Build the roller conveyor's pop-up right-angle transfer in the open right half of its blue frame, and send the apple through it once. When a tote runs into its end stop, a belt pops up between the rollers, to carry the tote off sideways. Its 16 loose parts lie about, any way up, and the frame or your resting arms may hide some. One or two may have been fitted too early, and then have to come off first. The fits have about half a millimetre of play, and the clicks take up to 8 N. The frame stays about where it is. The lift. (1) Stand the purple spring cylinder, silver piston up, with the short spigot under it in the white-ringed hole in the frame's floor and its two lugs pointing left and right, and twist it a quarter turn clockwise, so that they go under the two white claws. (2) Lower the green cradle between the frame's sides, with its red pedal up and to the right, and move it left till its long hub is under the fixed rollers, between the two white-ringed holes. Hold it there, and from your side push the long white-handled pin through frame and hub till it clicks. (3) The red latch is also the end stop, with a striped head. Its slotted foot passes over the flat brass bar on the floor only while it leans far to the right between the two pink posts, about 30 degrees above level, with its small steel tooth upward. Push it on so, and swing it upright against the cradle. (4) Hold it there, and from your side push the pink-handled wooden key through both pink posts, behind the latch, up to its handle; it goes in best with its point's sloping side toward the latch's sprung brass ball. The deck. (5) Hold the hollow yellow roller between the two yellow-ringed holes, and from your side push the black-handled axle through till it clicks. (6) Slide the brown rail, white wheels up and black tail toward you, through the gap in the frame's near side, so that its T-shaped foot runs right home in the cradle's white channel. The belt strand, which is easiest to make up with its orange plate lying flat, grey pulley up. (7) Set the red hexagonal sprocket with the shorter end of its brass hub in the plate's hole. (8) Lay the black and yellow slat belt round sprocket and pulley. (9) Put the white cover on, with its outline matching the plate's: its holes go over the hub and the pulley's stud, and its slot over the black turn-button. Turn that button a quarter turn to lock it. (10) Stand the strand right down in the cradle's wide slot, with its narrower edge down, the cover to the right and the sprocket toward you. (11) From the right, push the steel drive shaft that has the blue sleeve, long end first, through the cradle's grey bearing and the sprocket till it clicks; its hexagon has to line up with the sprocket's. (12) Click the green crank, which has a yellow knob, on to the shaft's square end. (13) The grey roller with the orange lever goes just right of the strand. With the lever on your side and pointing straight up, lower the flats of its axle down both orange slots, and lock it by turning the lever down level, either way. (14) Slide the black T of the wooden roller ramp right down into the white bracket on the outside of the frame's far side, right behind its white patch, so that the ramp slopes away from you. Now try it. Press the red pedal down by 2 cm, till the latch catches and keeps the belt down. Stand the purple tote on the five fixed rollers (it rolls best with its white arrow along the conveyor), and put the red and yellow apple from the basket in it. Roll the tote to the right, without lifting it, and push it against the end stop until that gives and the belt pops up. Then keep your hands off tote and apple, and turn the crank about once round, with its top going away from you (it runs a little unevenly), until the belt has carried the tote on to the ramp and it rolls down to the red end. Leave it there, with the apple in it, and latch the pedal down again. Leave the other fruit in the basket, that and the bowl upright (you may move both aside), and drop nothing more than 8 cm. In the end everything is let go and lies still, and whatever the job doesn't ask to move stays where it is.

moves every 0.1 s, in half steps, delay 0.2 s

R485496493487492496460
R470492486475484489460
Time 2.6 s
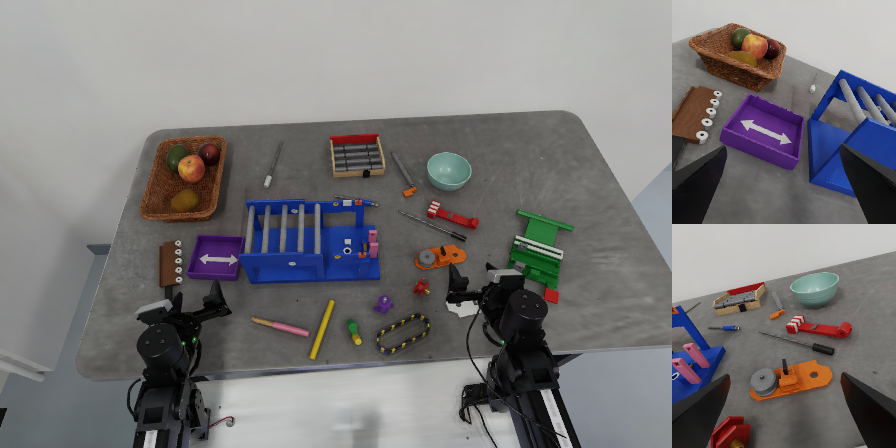C556 R571687349480530593596524513087 L427686337497529596592464514087

R464478483472478485467
R466472486475478483486
R466478486473478483495
R466478488473478481500
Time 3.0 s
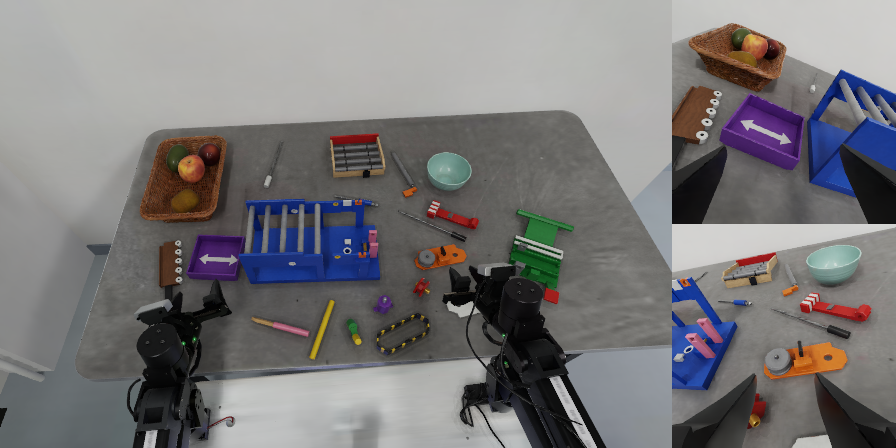C556 R565688346472546584596521520043 L427686337497529596592464514087

R467478490473478481500
R469480490475476479500
R467480492475476479500
R467482492475476479500
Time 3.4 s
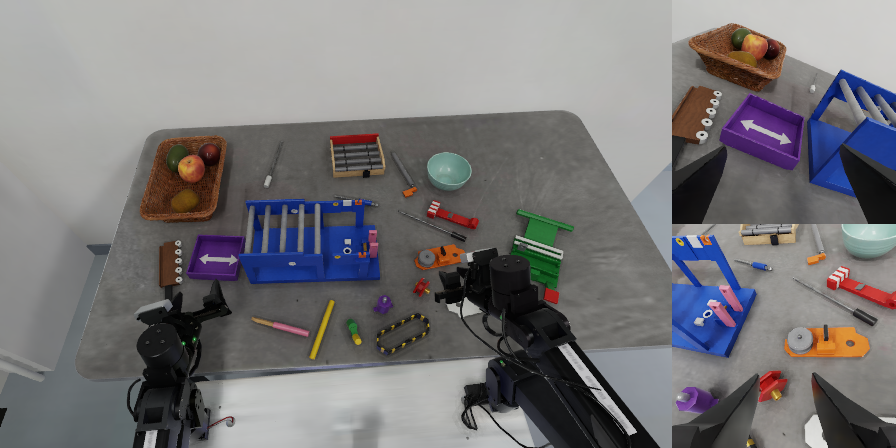C556 R558685343467565569594515531040 L427686337497529596592464514087

R467482494478476478500
R465484494478474478500
R464486496480474478500
R462488495480474478500
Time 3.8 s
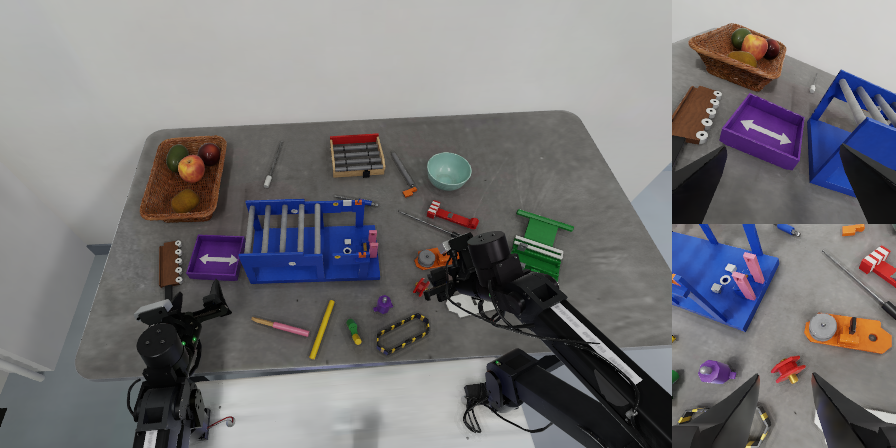C556 R552684341467580550589509544040 L427686337497529596592464514087

R462490495480472476500
R462490495480472476500
R463494493480472476500
R461496491480472476500
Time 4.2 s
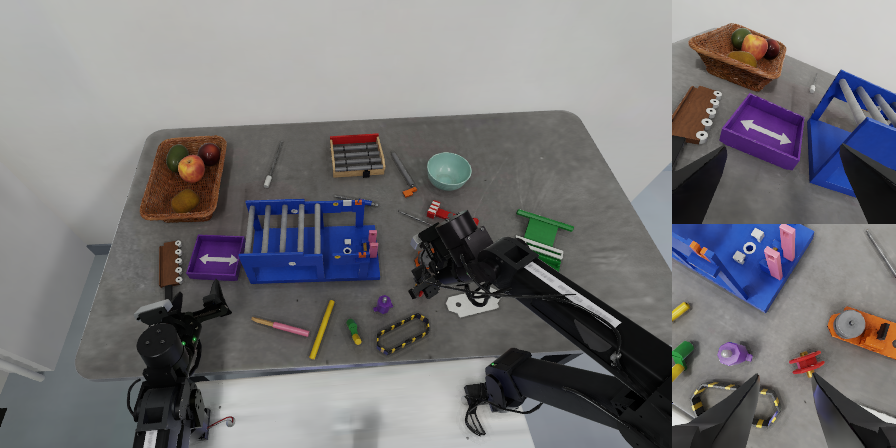C556 R544683340472591532582505558040 L427686337497529596592464514087

R459498491482472476500
R459500489482472474500
R463502489484474477500
R469502490485478479500
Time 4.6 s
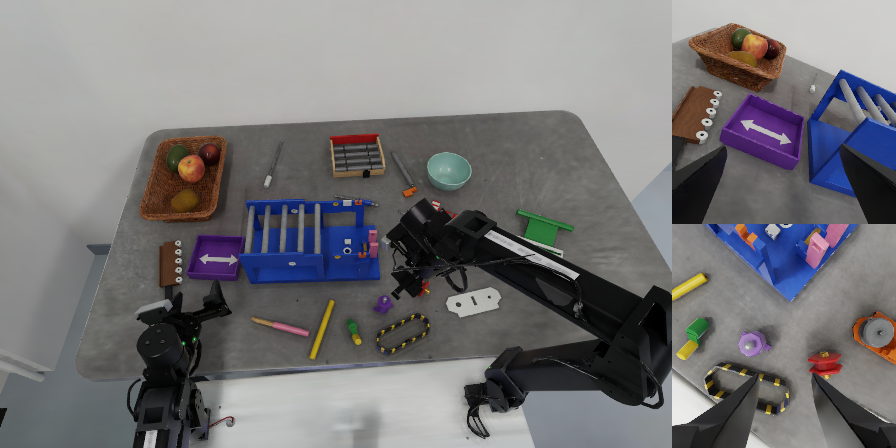C556 R536684338482597515570502571040 L427686337497529596592464514087

R475500491489480484500
R487496496494488491500
R491496496496490491500
R489496496496490491500
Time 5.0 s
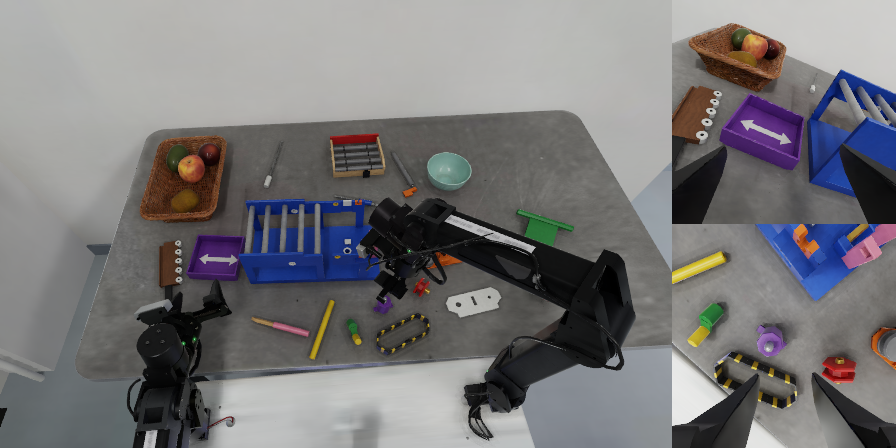C556 R531686336492600505560501580040 L427686337497529596592464514087

R487500496496490491500
R486498498496490491500
R486498498496490491500
R486498498496490491500
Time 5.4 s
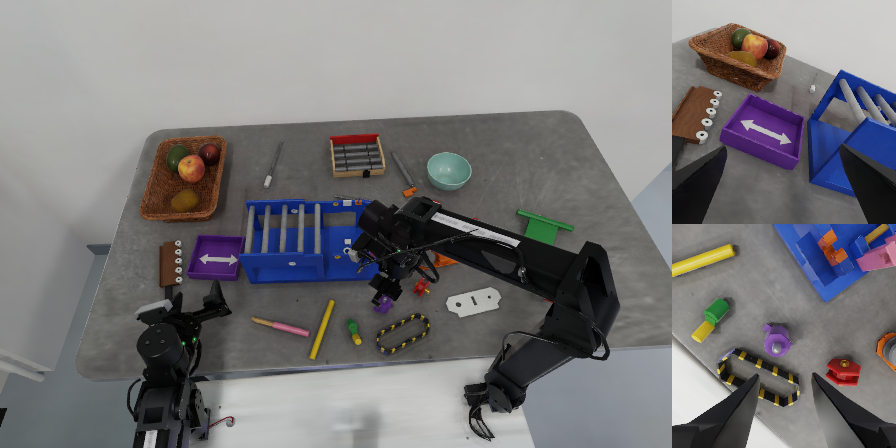C556 R529686335497600501556500583040 L427686337497529596592464514087

R492496497495492493500
R496494499
R500494502
R498494502
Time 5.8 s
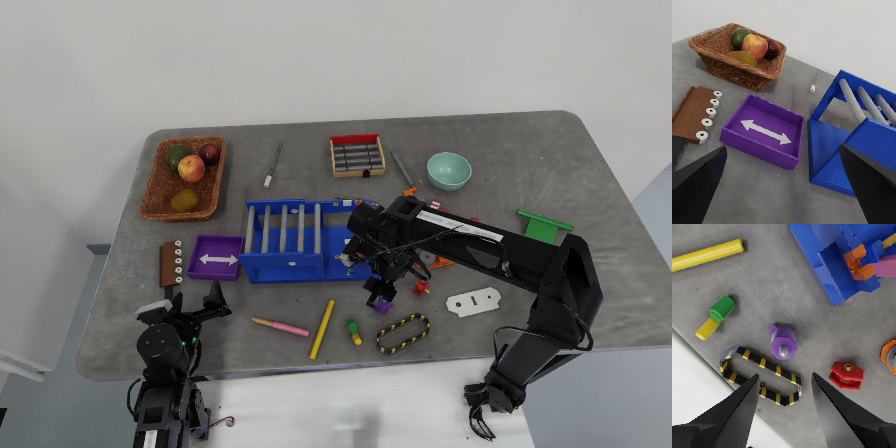C556 R527687334501600499552500586040 L427686337497529596592464514087

R498494502
R498494502
R500496500
hold
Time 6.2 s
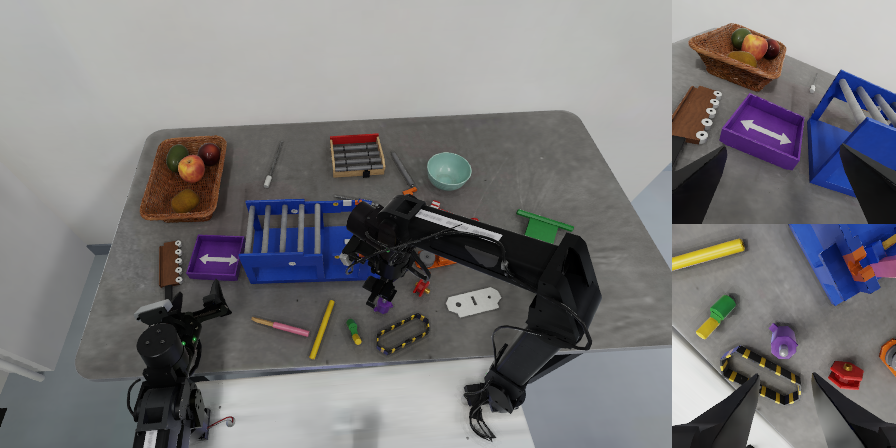C556 R527687334502600498551500586040 L427686337497529596592464514087

hold
hold
R498514502502500500494
R498530500502498500494
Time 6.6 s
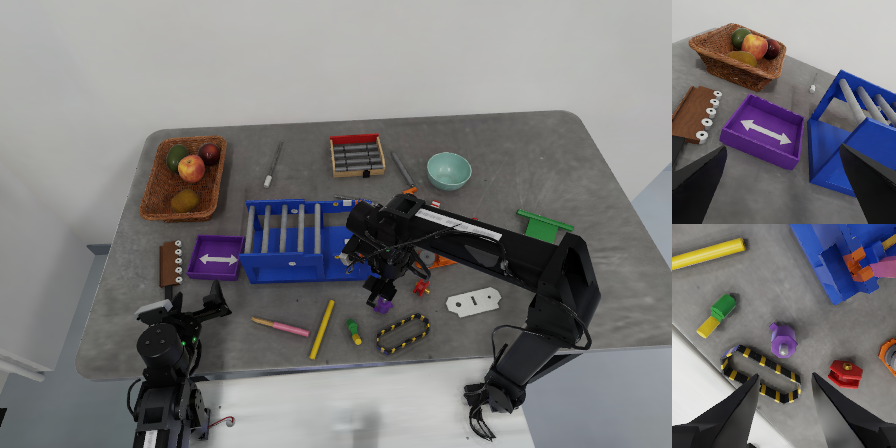C556 R527686334502600498551500586040 L427686337497529596592464514087

R498542500
R498542500502496502500
R498526502
R498520502
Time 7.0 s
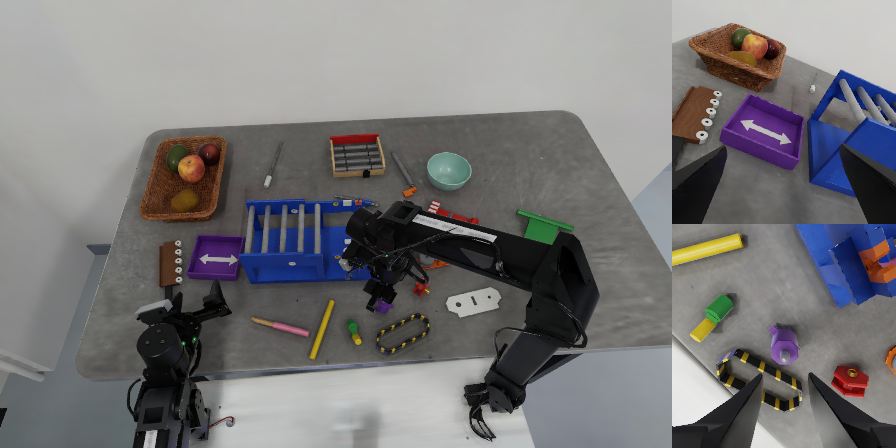C556 R527691334502600499550500587035 L427686337497529596592464514087

R498522502
R500526500
R500522500
R500518500
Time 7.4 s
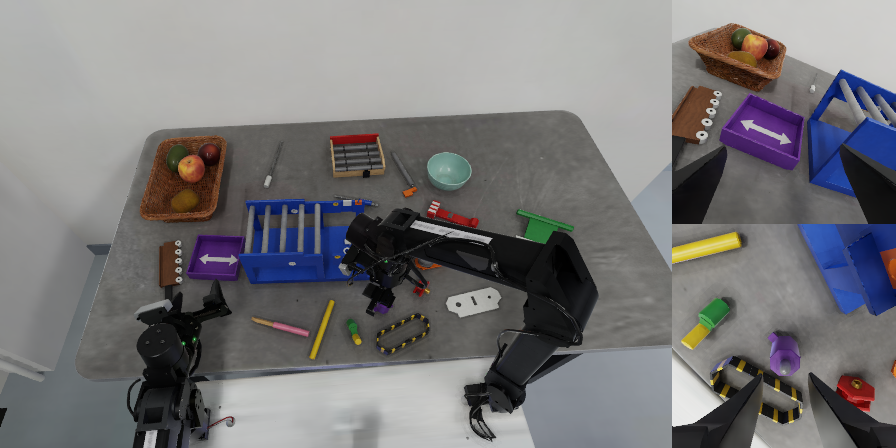C556 R526695334501600499549500587035 L427686337497529596592464514087

R502518500
R502520500
R502520500
R502514500
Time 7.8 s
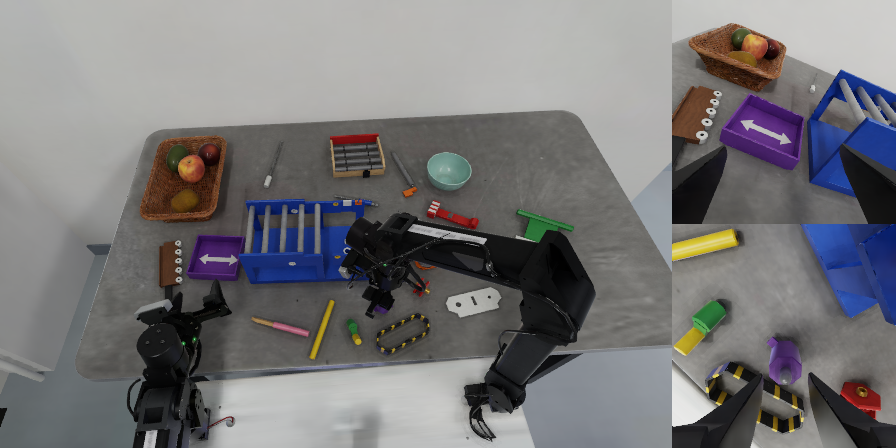C556 R526698334501600500549500587035 L427686337497529596592464514087

R502508498
R502504498
R502504498
hold
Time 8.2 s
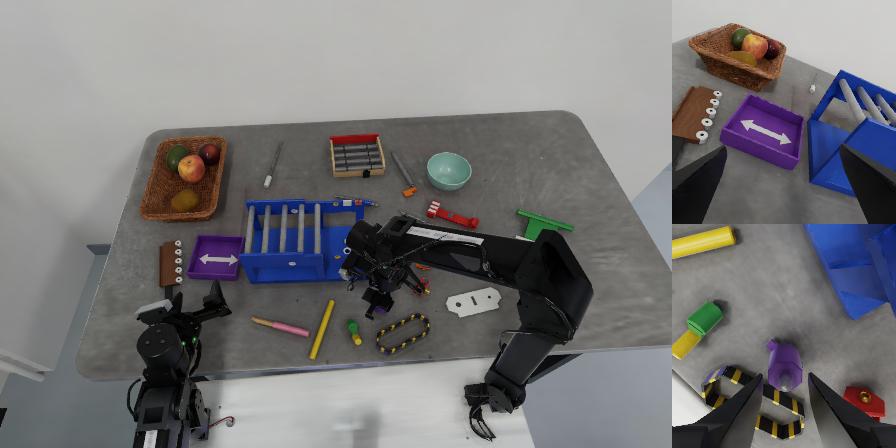C556 R526700334501600500549500587035 L427686337497529596592464514087

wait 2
R502500500500502500465
R500500500500502500465
R500500500500502500480
R500500500500500500492
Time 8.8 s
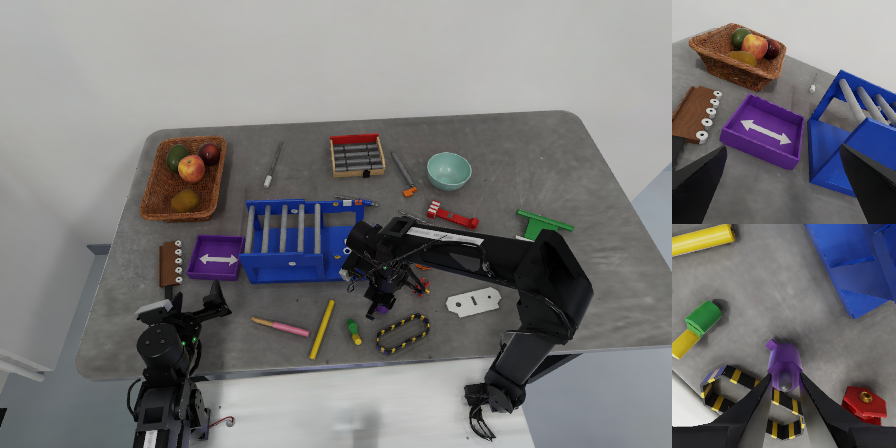C556 R527701334501600499549500587015 L427686337497529596592464514087

R500500500500500500492
R500500500500500500492
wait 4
R500476500
R500454500
R491424506
R483410513502500502492
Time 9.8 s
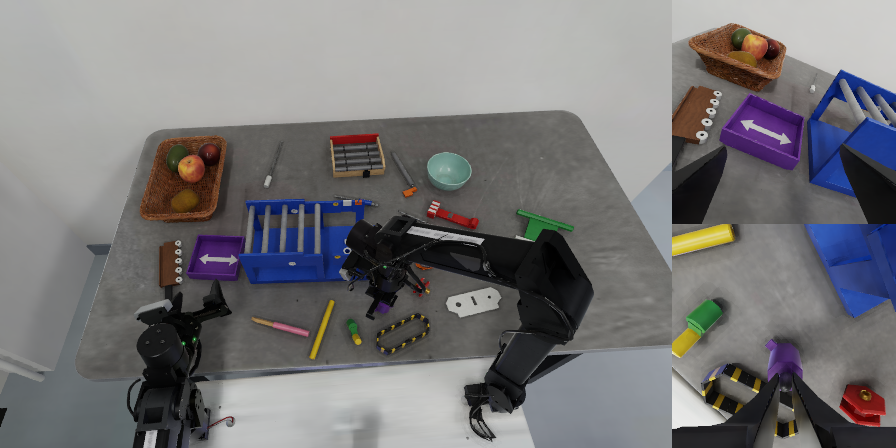C556 R527699334501600499549500587009 L427686337497529596592464514087

R481398515504500503492
R483394513502500502492
R485392514502502502492
R485392516502502502492
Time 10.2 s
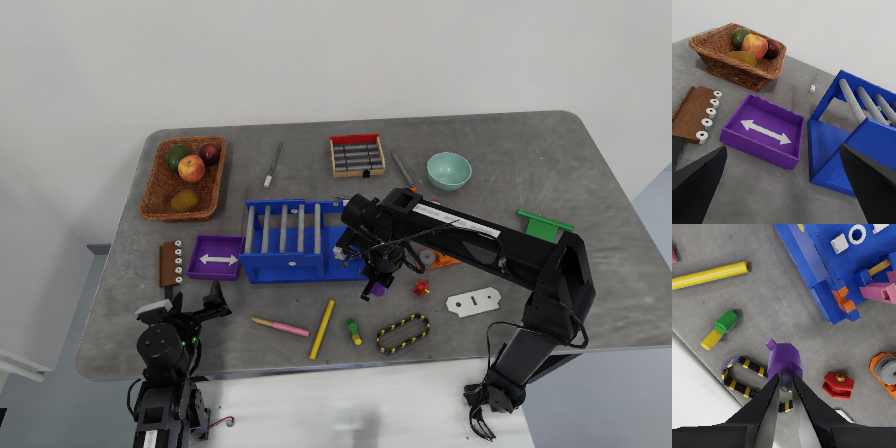C556 R522681338498600502549499587009 L427686337497529596592464514087

R479420529502506502492
R474448542500508500492
R473470546498510500492
R470492552498510500492
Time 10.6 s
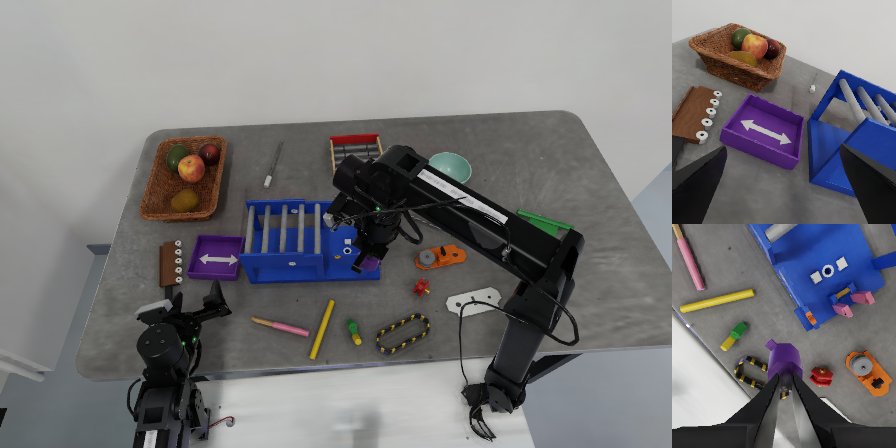C556 R517663343495600504551499586009 L427686337497529596592464514087

R468510555498510498492
R467522557498510498492
R470530556500510500492
R474536554500512500492
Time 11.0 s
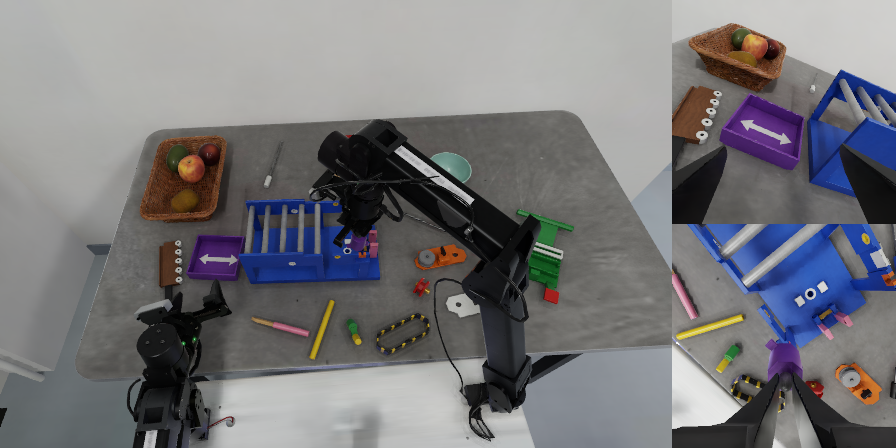C556 R511662354496600504556499583009 L427686337497529596592464514087

R477536551500510500492
R479542549500510500492
R479548549498510500492
R479552551498510500492
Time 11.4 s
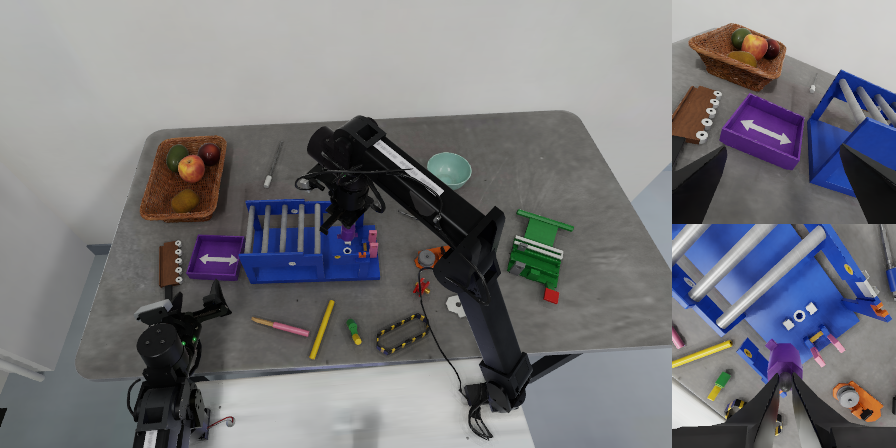C556 R506669363497600504562499579009 L427686337497529596592464514087

R489562541498508498492
R497562528496506497492
R496556522
R497548518498504498492
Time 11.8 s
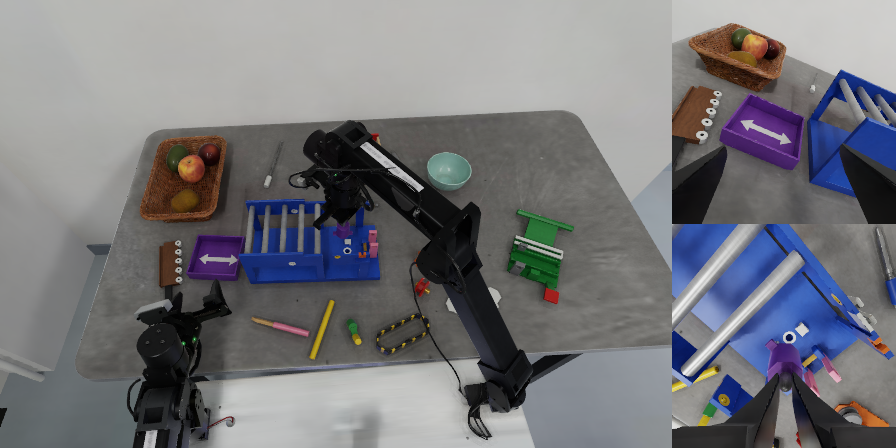C556 R504680371498600502566499575009 L427686337497529596592464514087

R501540506498502498492
R505534497496500497492
R507524495
R504512499
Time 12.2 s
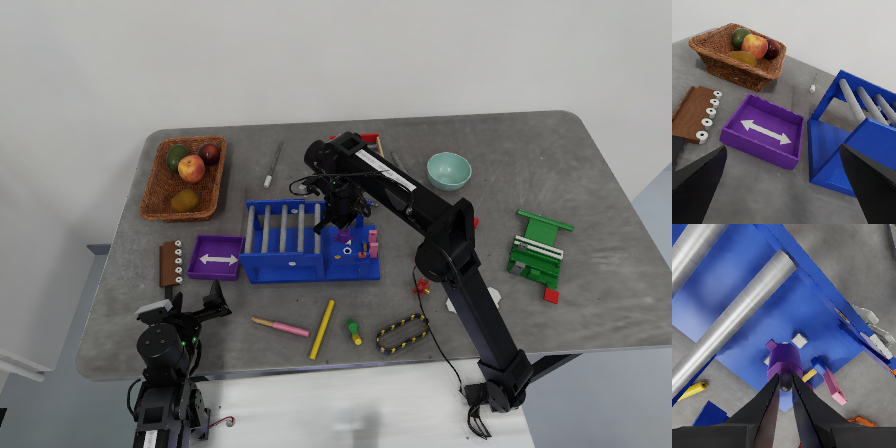C556 R504689373501600500567499574009 L427686337497529596592464514087

R502510500500500500492
R502512498
R505514497
R505516497498500498492
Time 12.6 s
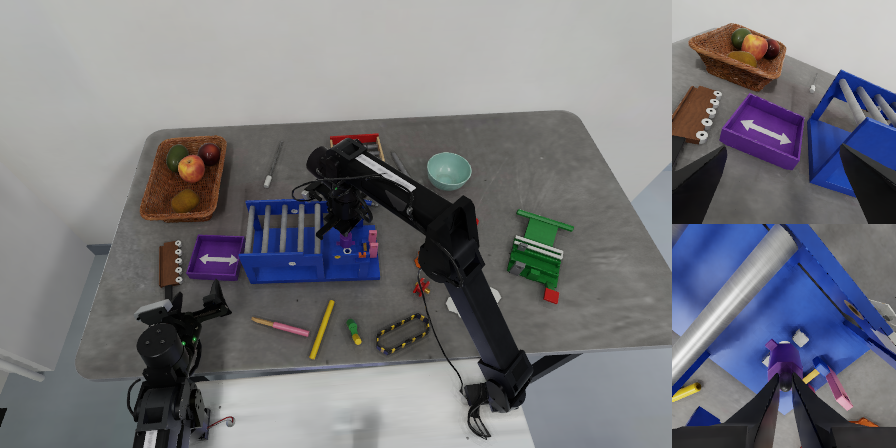C556 R505692372501600500567500574009 L427686337497529596592464514087

R502506500
hold
hold
hold
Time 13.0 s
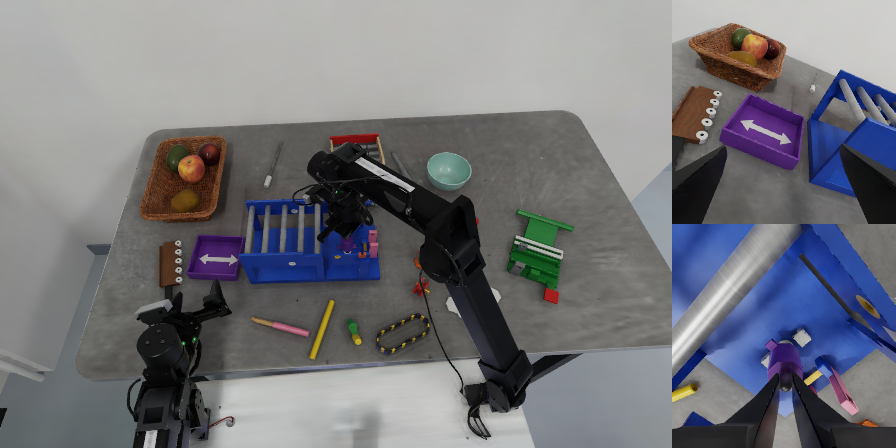C556 R506694371502600499567500574009 L427686337497529596592464514087

hold
R502506500502500502492
R502512500503500505492
R500508502
R497500504
R498496502
hold
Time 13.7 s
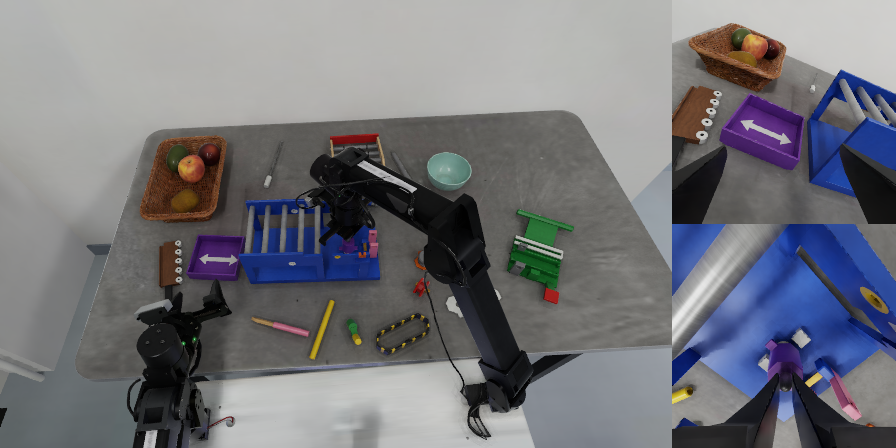C556 R507696371501600500568499574009 L427686337497529596592464514087

hold
R498502502
R498508502
R498512500
R500514500
R500514500
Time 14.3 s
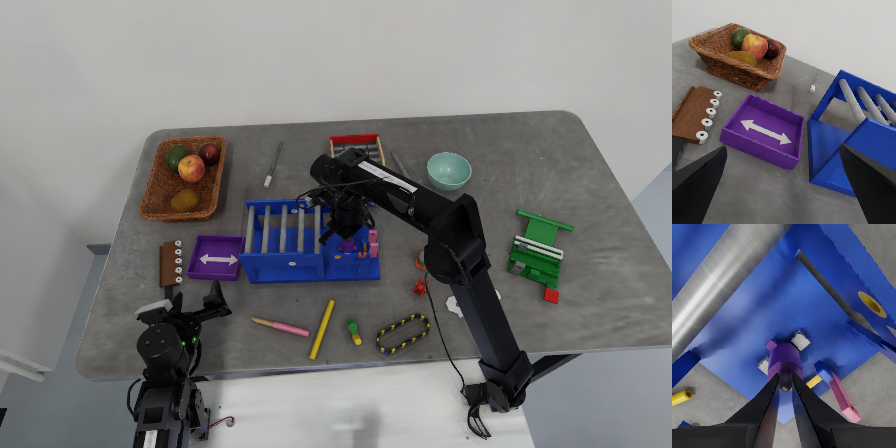C556 R506696372501600500568499574009 L427686337497529596592464514087

R500514502
R500508502
R500504502
R500504502
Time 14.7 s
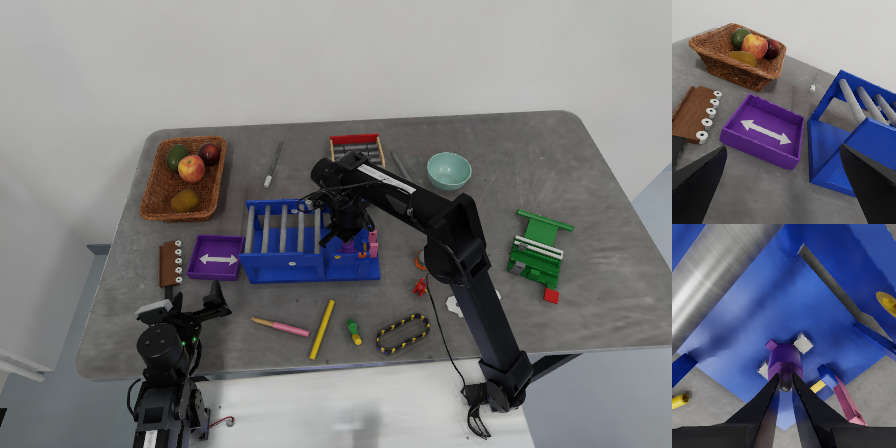C556 R506699371500600500568500574009 L427686337497529596592464514087

R500504502
R500504502
R500504502
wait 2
R500502502502516500492
R500502502500532500492
R498502500500542500492
R498502500500546500492
R500502500500546500492
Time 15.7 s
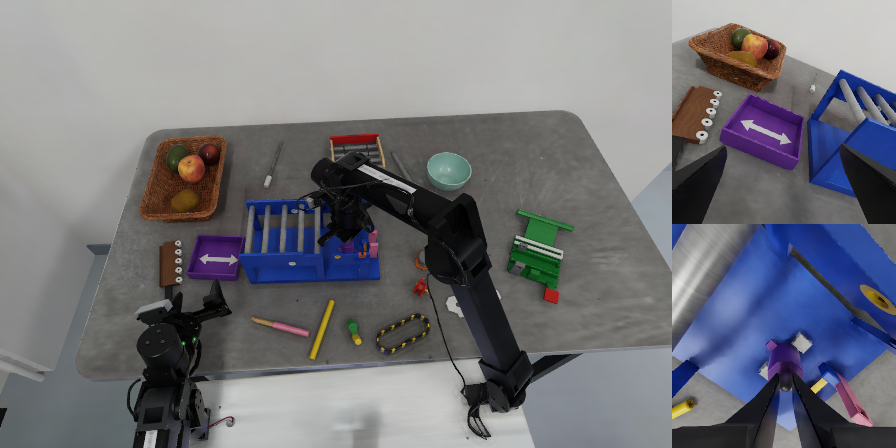C556 R506699371500600500575500566009 L427686337497529596592464514087

R500502500498546500492
R500502500498546500492
R500502500498546500492
R500502500498546500492
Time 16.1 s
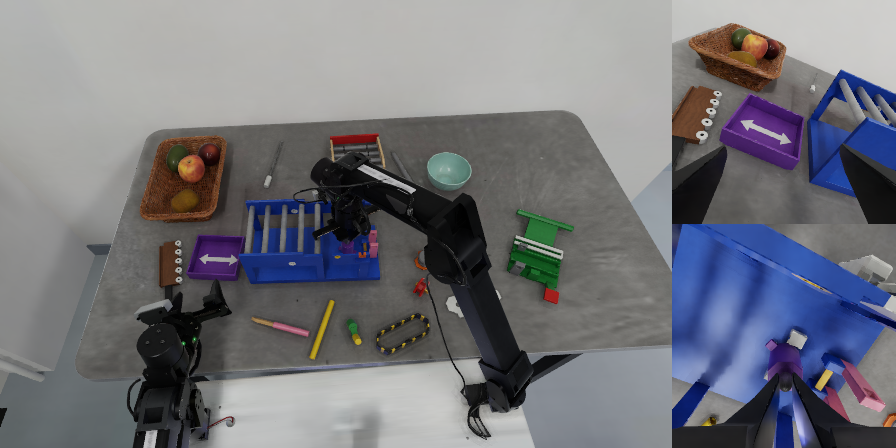C556 R506699371500600500590500544009 L427686337497529596592464514087

R500502500498546500492
R500502500498546500492
R500502500498546500492
R500502500498546500492
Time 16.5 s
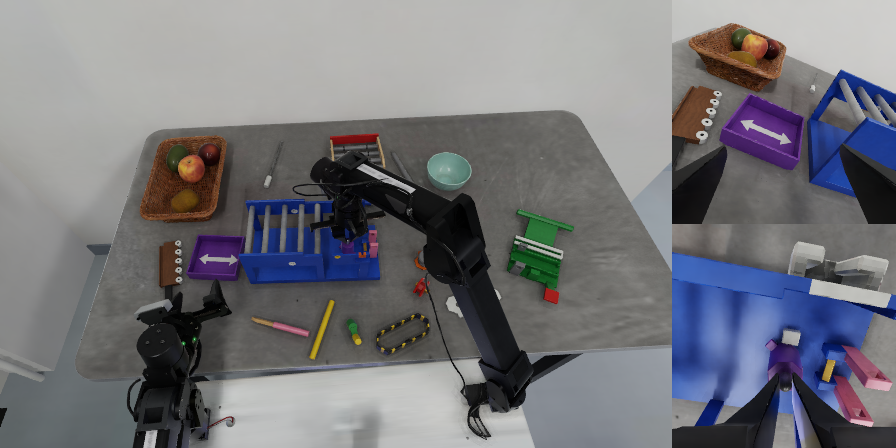C556 R506699371500600500598500519009 L427686337497529596592464514087

R500502500498546500492
R500502500500546500492
R500502500500546500492
R500502500498546500492
